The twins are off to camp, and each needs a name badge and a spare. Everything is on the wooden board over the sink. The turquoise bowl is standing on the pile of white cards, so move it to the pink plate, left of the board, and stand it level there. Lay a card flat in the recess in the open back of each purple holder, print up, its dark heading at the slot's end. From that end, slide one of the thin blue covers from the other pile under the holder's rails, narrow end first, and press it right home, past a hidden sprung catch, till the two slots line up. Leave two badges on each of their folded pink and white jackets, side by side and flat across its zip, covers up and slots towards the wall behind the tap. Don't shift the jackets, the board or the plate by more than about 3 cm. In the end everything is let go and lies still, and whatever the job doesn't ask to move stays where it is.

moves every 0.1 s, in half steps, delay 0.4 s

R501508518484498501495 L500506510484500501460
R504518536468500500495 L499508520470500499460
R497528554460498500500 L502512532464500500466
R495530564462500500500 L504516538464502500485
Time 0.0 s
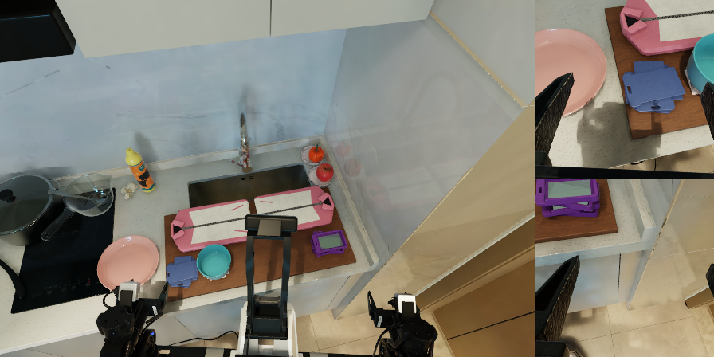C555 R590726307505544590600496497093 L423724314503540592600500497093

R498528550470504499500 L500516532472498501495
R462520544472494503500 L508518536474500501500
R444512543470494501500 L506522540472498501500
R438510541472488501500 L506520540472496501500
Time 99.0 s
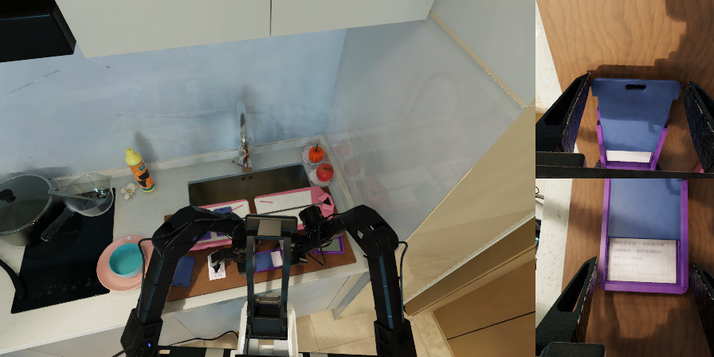C555 R517762346427566485480499598066 L490762341499600500479500598067

L526502507
L520502505
L518502505
L520502505
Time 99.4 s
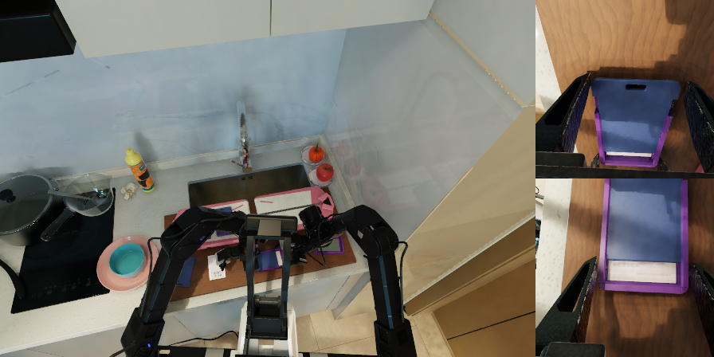C555 R517762346427566485480499598066 L493762342498600500479499598067

L516502503
L512502503
L508500504
L506500504502500494490
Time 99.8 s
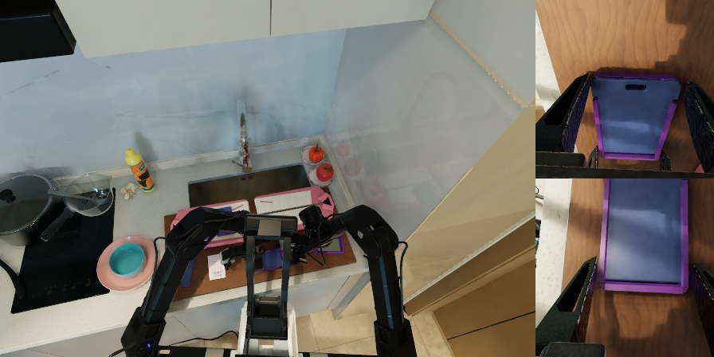C555 R517762346427566485480499598066 L496762342497600500479500598067

L506500504502500494490
L506500504
L506500504
L506500502
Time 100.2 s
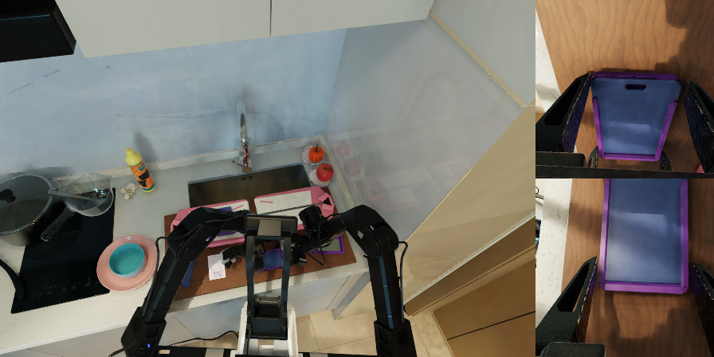C555 R517762346427566485480499598066 L496762342498600500479500598067

L506500504
L506500504
L506500502
L506498504
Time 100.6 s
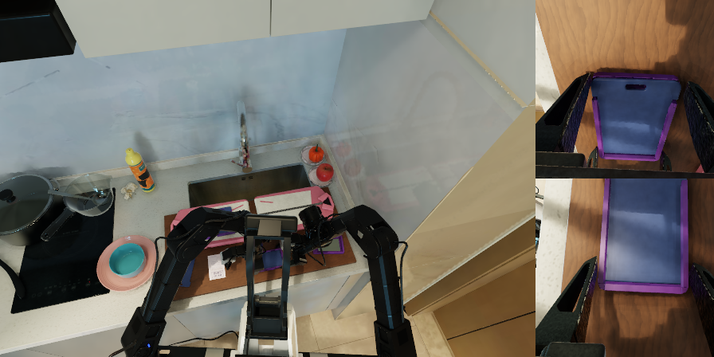C555 R517762346427566485480499598066 L496762342498600500479500598067

L504498504
L504498502
L504500502
L504500502
L504500502
L504500502
L504500502
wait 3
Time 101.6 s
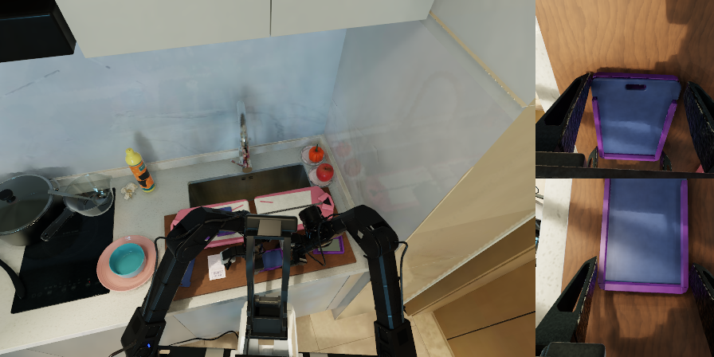C555 R517762346427567485480499598066 L496762342499600500479500598067

L502498502502500498515
L502498502502500498515
L498500498500500502510
L479504487494502510500
L486502491496502506500
L490502494
L492502498
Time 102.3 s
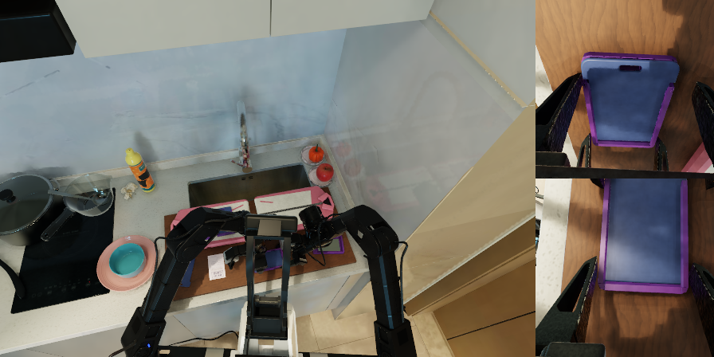C555 R517762346427567485480499598066 L499762344503600502478499598080

L494502498
L492480496500508502500
L490458496500516502500
R504488500500506500490 L466456498500522500491
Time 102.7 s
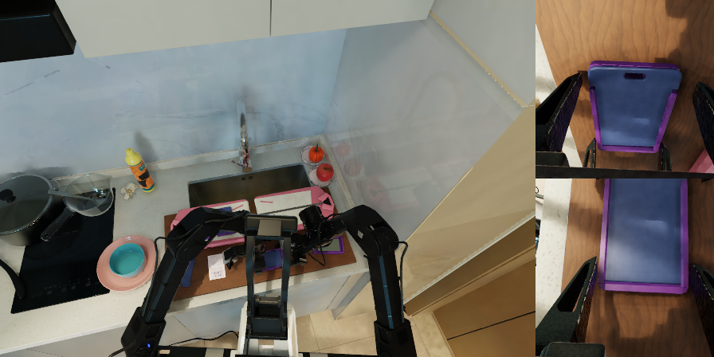C555 R517762346427567485480499598066 L498762343502600501479499598080

R508474502500512500490 L444464501502526496491
R508468504502512500490 L436476499500520498494
R508462508502518502490 L434484497502516498500
R507456514504524504490 L430488495502520498500
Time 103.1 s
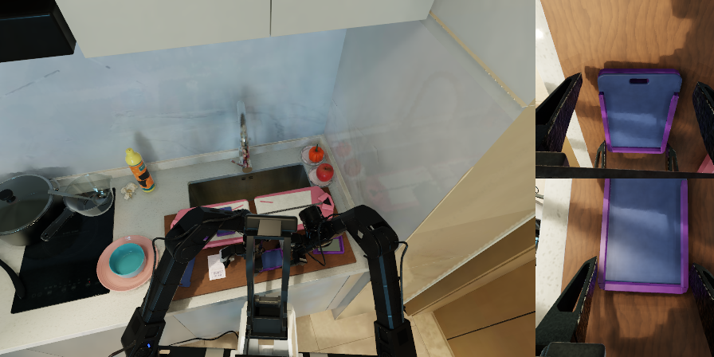C555 R518762346427567486482500598066 L493757342500600500493500600074

R507452514506524506490 L426490494500520500500
R511446521506528508490 L426492496502520498500
R515442527504532506490 L426494496502526498500
R513450525506524506490 L444494497502518500500
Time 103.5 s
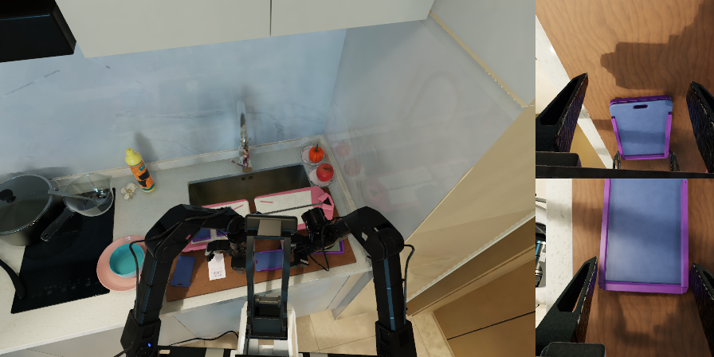C555 R520759346428569495495502600066 L480755340499600499509501600071

R516454533506524508490 L456492498502518498500
R522458543504532506490 L458496496500528498500
R527462557506538506490 L468498500500554500500
R525466561508538506490 L490496502502580498500
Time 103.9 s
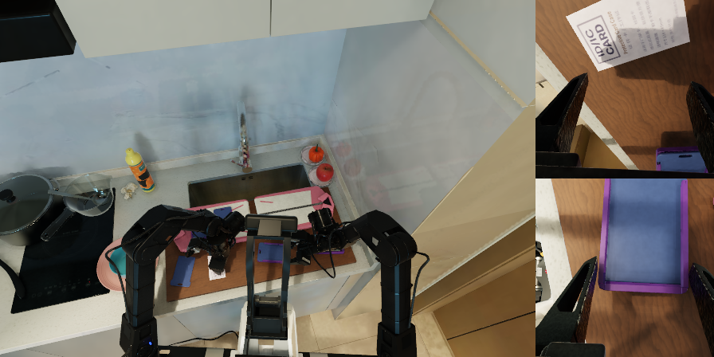C555 R523753349428569509514501599066 L467755339500600499526501596071

R525478559506536504490 L500498502502588498500
R523482559504536506490 L502498502502588498500
R523480561506538506490 L500500502500588500500
R523478563506538506490 L500500502500586500500
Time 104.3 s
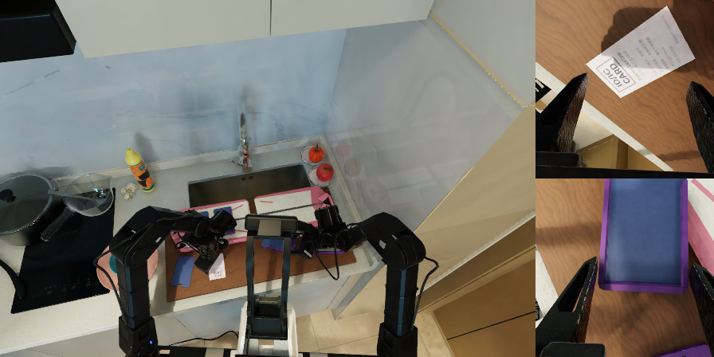C555 R527750357432569525535501594066 L463754339500600499561501579071

R521482559506536506490 L502500502500548500500
R523482561506536504490 L502498502500510500500
R521480563506536504490
R521478565506536506490
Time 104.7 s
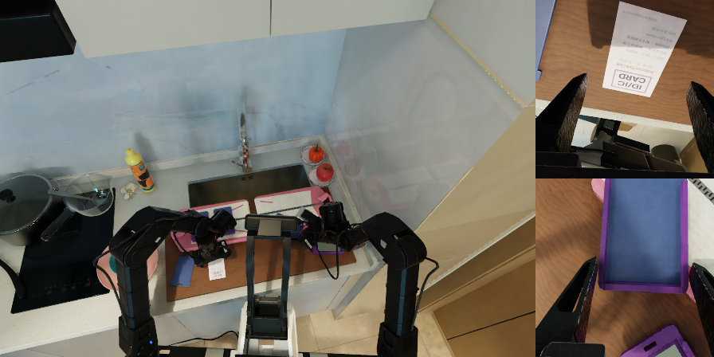C555 R533750367441569543559500581066 L462754339500600499597500523071

R517482561508534506490
R515486557508534506490
R513492551506536506490
R510496548506536506490
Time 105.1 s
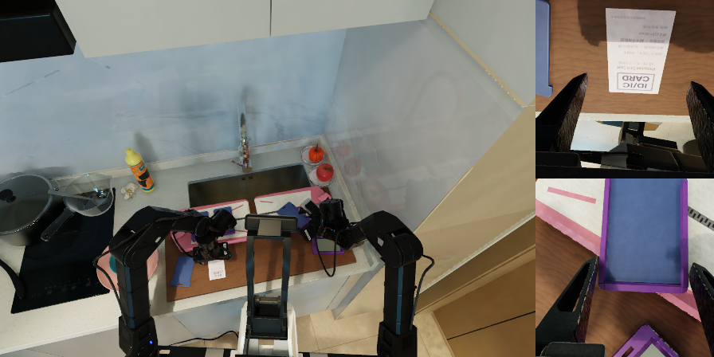C555 R538751377455569556578500562066 L462754339500600499598500519071

R506500536506534506490
R497502526506534506490
R493504514506522506490
R490510508504510506490
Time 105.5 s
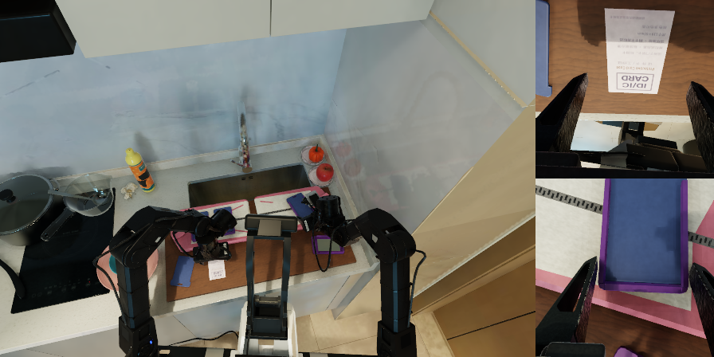C555 R544755387476569568594498535066 L463754339500600499598500518071

R494504504502504506490
R496502500
R496502498498498502514
R498502498498498502512
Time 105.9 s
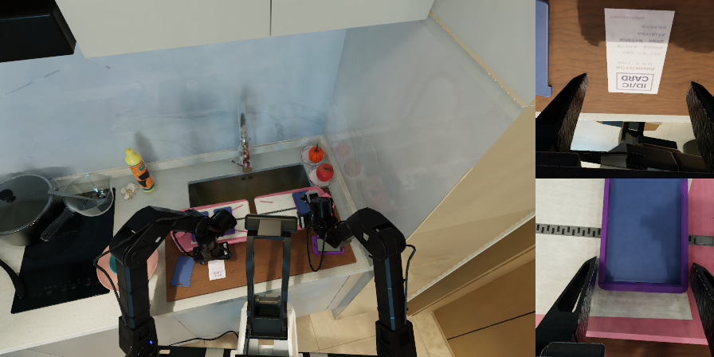C555 R544757389485566573598499521066 L463754339500600499598500518071

R496500500498498502508
R498492502
R498492502
R498492502
